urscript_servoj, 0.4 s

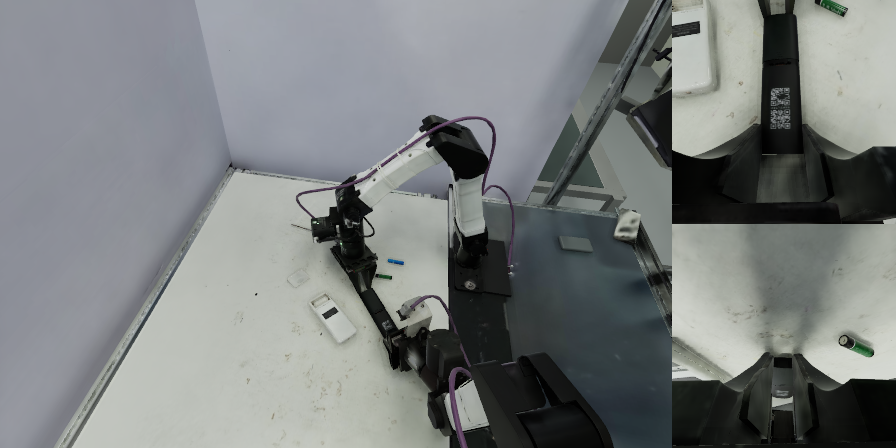R joints 16 108 67 -54 -7 69, 267 -170 17, -12 10 -99, -80 -60 4, 17. L joints -69 103 23 57 -13 -6, 173 -43 19, 53 -76 -38, -82 -58 1, 40. Camera 234 381 826, 12 -67 -73, -98 -19 1
servoj([0.2767, 1.8889, 1.1750, -0.9481, -0.1213, 1.2123]) # right
rq_move(207) # right
servoj([-1.2020, 1.8047, 0.3995, 1.0017, -0.2241, -0.1121]) # left
rq_move(141) # left

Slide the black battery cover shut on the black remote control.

servoj([0.2906, 1.8487, 1.1357, -0.9285, -0.1221, 1.2431]) # right
rq_move(210) # right
servoj([-1.1989, 1.8162, 0.3874, 0.9195, -0.2328, -0.1196]) # left
rq_move(199) # left
